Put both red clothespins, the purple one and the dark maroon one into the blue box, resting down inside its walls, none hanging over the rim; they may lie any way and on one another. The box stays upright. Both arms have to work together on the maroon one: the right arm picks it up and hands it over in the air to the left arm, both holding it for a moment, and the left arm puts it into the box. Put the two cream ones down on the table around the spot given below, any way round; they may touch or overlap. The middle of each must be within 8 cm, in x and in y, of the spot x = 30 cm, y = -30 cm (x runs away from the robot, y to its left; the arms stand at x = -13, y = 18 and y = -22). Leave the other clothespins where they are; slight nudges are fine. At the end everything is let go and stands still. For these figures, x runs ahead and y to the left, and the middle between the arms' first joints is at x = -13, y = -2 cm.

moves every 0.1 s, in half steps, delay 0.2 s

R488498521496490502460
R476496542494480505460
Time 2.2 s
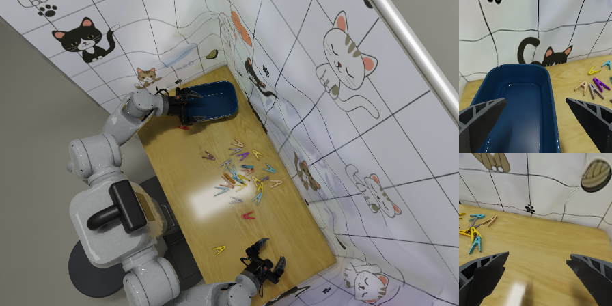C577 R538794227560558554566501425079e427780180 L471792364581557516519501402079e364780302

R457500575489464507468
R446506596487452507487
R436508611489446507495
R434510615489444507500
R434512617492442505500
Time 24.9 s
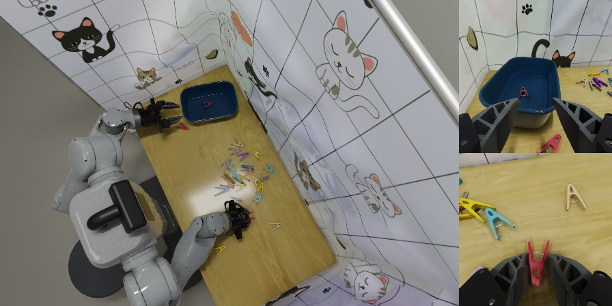C577 R515822257560579512520500402020e435783184 L447798362590535527531496405042e359770270

R498502500500500502495
R500500500500500500495
R499480512502492500495
R498458524506484501505
R497436560516470497500
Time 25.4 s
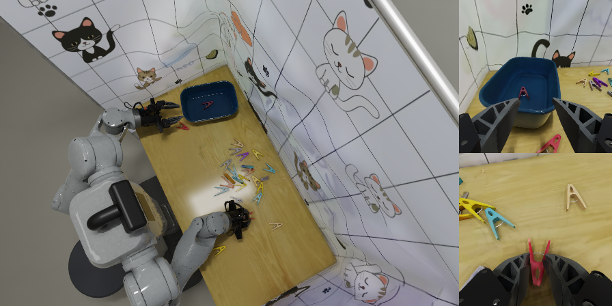C577 R515821257559579514522501403020e437783183 L447798362590535527531496405042e359770270

R494430590524458498500
R488436609526454496500e584492481
R488442619527456492500e600490487
R481452625521454490500
R477460626517458489500
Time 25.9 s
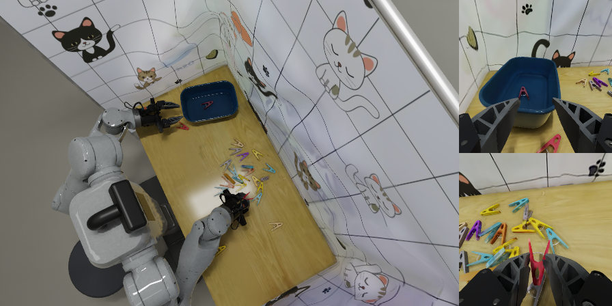C577 R512806281549572550555519418020e449783183 L447798362590535527531496405042e359770270

R473466626515460487500
R469468630513462487500e586494556
R464472631507464489500e586492572
R462474633505464486500
R458478633501464486500
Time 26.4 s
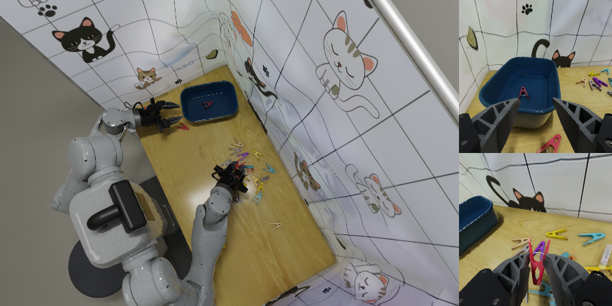C577 R504798314533560573581521446020e469782194 L447798362590535527531496405042e359770270

R457484631497466486500
R454486633493468485500
R451492630489468487500
R447502628485468489500e545440630
R449510624481470486500e536424636
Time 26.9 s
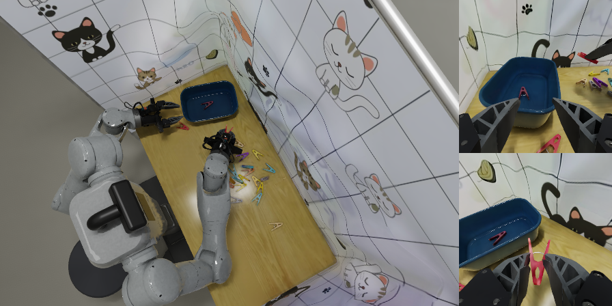C577 R492795347516561578596510473020e482775221 L447798362590535527531496405042e359770270

R452524612477474486500
R451534602477476490500
R461550579479480492500
R475558558483484492500e479432584
R485564535487490493500e479454556
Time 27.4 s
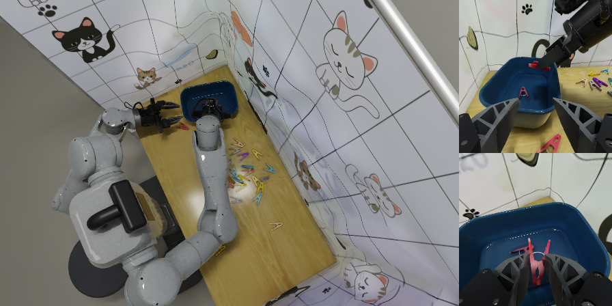C577 R478804374503574568600500496019e485760250 L447798362590535527531496405042e359770270

R494564520491494493500
R497554508496496498500
R500540502
R500522500
R496508500
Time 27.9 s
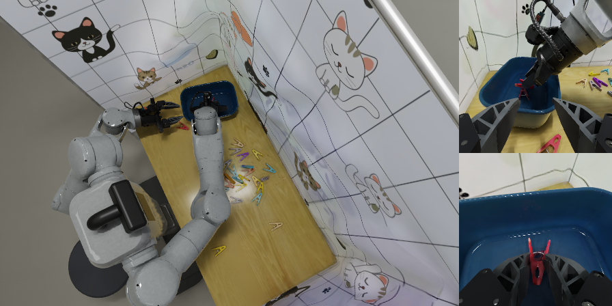C577 R476817379501577563600497501019e480753261 L447798362590535527531496405042e359770270

R496500502
hold
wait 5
R500502500498500500521
R500500500498500500521
R500498500500500500513
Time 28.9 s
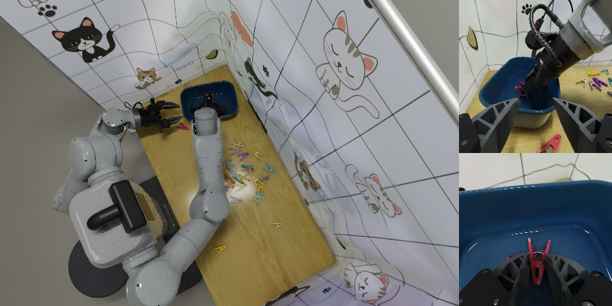C577 R476818379501578563600497501027e479753262 L447798362590535527531496405042e359770270

hold
hold
hold
hold
hold
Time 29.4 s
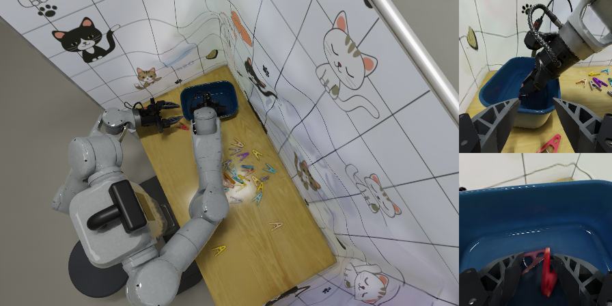C577 R475818379501578563600497502039e480752262 L447798362590535527531496405042e359770270

hold
R502476498500498498500
R502452498498496498500
R511416491497486494500
R522392480497478488500
R550406454494464475500
R564434433489454469500
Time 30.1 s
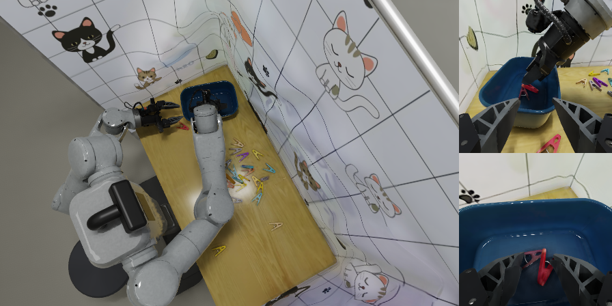C577 R477804376499580560599493511039e487746259 L447798362590535527531496405042e359770270

R584476415479454464500
R582498409475456466500e553390468
R581520405467458469500
R581530405460460470500
R574536412458464476500
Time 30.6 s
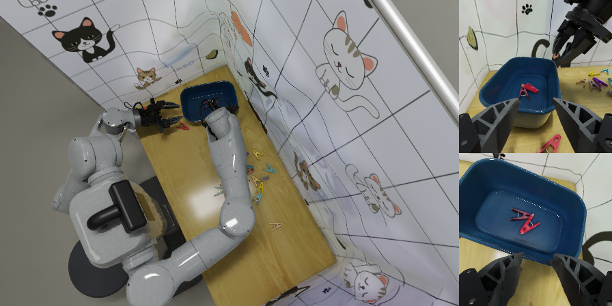C577 R492799355496590542581478554039e500725253 L447798362590535527531496405042e359770270

R563540417453466482500
R550536432457472486500
R539532447463476489500
R525524468475482492500
R514520483482488494500e478526522
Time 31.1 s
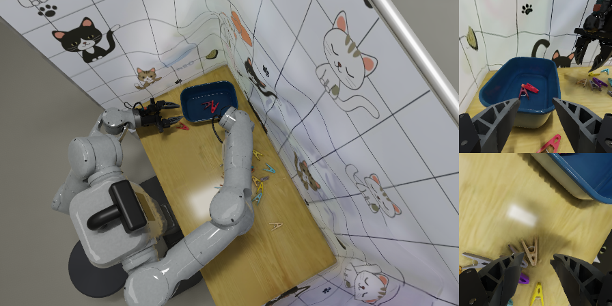C577 R505809335501600505558495581039e497715258 L447798362590535527531496405042e359770270

R505512492490494497500e489522511
R494506501
hold
hold
hold
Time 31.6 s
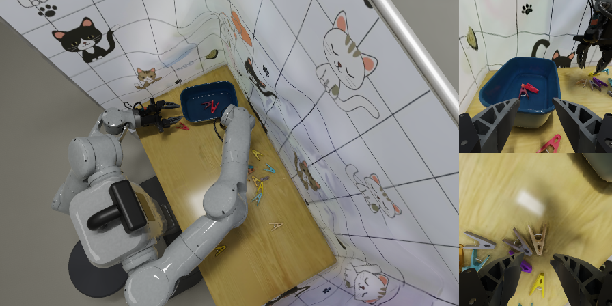C577 R507811333504600498553500585039e492719263 L447798362590535527531496405042e359770270

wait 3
R489516507500498500500
R479530516498496498500
R483546511
R494554503
R502544498
R498532498
R500516500e500522496
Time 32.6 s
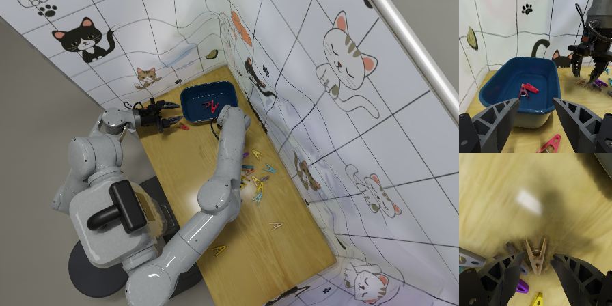C577 R504821335505600497552500585039e489725266 L447798362590535527531496405042e359770270

R502506498e502514496
R496502500
hold
hold
hold
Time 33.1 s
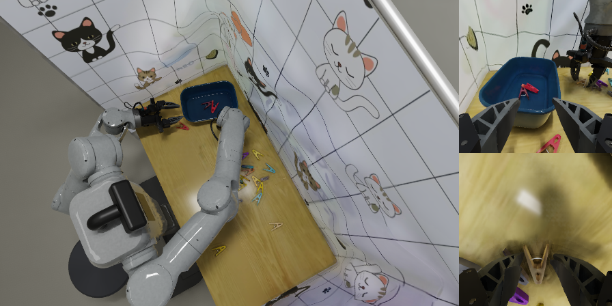C577 R504823335505600497552500586039e488728266 L447798362590535527531496405042e359770270

R502500498500500500495 L500500500500500500510
R502500500500500500495 L500500500500500500510
R502500500500500500490 L500500500500500500505
R500500500500500500490
R498500500500500500490
R498500500500500500490
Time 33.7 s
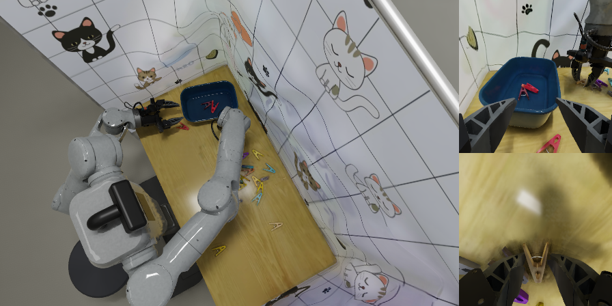C577 R505823335505600497552500585028e488728266 L447798362590535527531496405052e359770270

R500500500500500500490
R502500500500500500490
R500500500500500500495
R500500500500500500495
R500476498498500500495 L498500500498500502500
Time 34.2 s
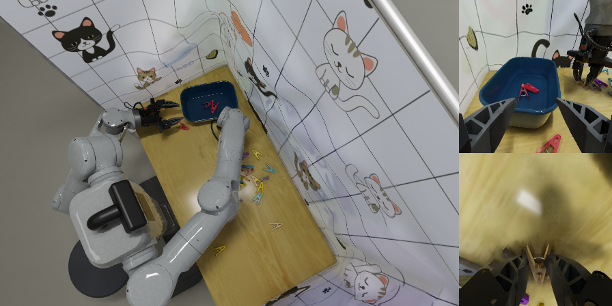C577 R504823335505600497552500586022e489727266 L447798362590535527531496405052e359770270

R503454494498502498505 L496498500
R519430468492502497500 L492500497495500506500
R529420438484502497500 L486504495493500507500
R548436414480504494500 L483508490493502509500
R555458396480502494500 L479516488493504513500
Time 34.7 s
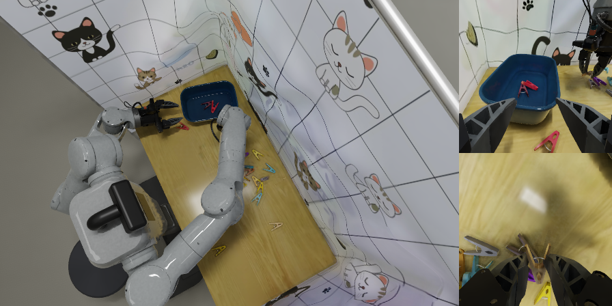C577 R507811327506599489553506584022e494720261 L446798361588539526531494405052e358769271

R562478383482504494500e552468434 L479518488497508516500
R564486383485506493500e550472428 L479520488499510516500
R560496387489508493500 L481522488499512516500
R564500387493508493500 L483522488498514518500
R568506385497510494500 L487520491500514518500
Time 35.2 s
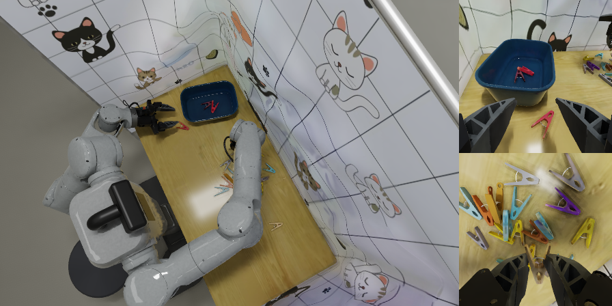C577 R521806299510596475558515580022e505710245 L441803358584551518525494403052e353766275

R570508386501512492500 L489516491503512516500
R568514387505512492500 L493514491503510512500
R568520389507514493500 L495512490503510510500
R563530403509516493500 L497512492501510510500
R556536414510514495500 L499510494501510510500
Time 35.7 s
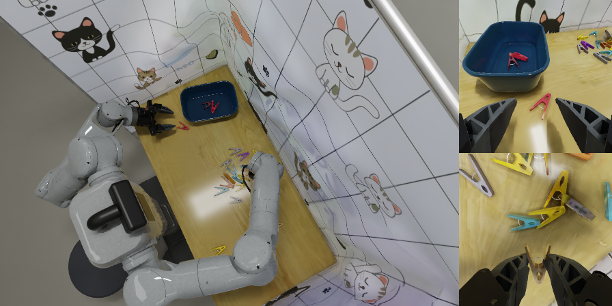C577 R539809271514596475566509574022e513707224 L439807356578562511515498401052e348764281

R540544435508512497500e508534432 L500508496501508508500
R528548452506510497500e504540452 L501508494501506506500
R510544479506506501500 L502508496501504506500
R505534488 L504508498
R502518498 L504504498
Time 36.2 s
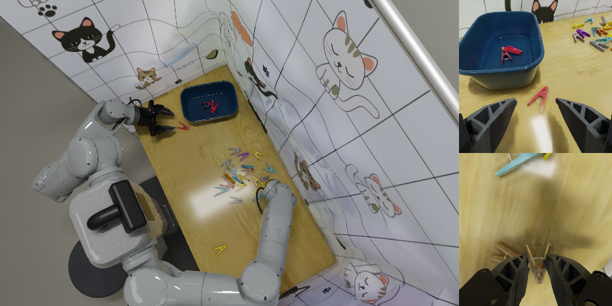C577 R549819257516597481573501568022e515712209 L438810355574567507509500400052e346763285

R500506500
hold
hold
R502500502500500498515 L508512499500504502495
R502500502500500498515 L518524498500510502495
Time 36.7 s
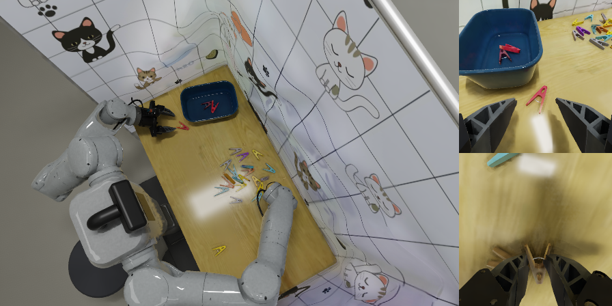C577 R549822256515597481574502568022e515715208 L439810355574567506509500400052e346764286

R498500502500500500510 L526536496500510500500
L531544495500510500500
R498482502500500498500 L529540494498506500500
R498464502498500496500 L526534498
R499452506493498489500 L520524500
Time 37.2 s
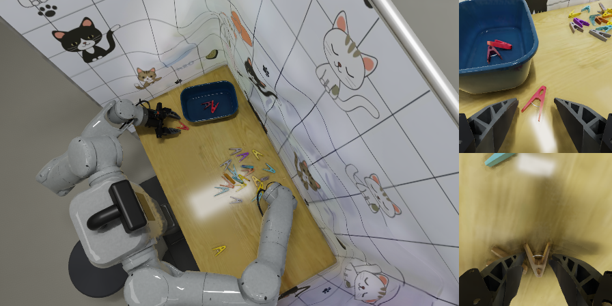C577 R549821256516597481574501568036e515713209 L445819354573568501501500400047e347766291

R497452510487496485500 L514516499
R495468514487490489500 L506508501
R497482512490488495500
R500492504494494499500
R502496502
